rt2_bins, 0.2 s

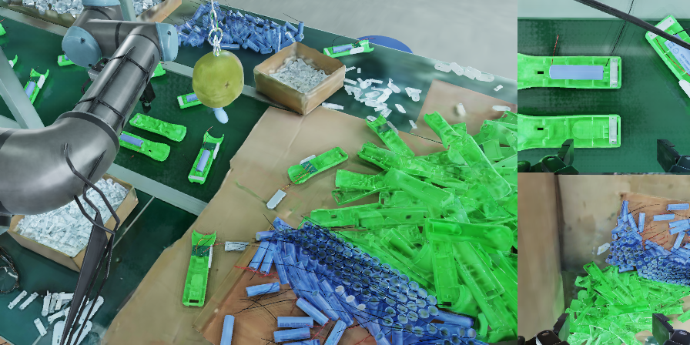R 369 -288 417, 48 -2 -88, -2 100 -3, 87. L 754 668 47, 0 -1 -100, -1 100 -1, 87. Camera 160 -10 773, 57 28 -77, 45 -89 0

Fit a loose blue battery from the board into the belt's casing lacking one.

0 128 128 128 128 128 128 1 124 125 132 128 128 125 0
